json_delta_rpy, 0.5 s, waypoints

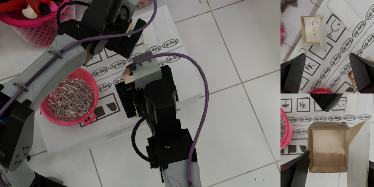R 338 42 142, 60 56 -58, 70 -72 3, 73. L 454 163 87, 57 -10 -82, -17 -99 0, 86. Camera 148 -29 966, 20 8 -98, 38 -92 0

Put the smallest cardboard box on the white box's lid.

{"right": {"position": {"x": -16.5, "y": -11.4, "z": -20.5}, "rotation": {"roll": -3.7, "pitch": 5.3, "yaw": -0.2}, "grip": 0.79}, "left": {"position": {"x": 35.1, "y": 18.3, "z": 6.5}, "rotation": {"roll": -0.5, "pitch": -3.6, "yaw": 0.8}, "grip": 1.00}}
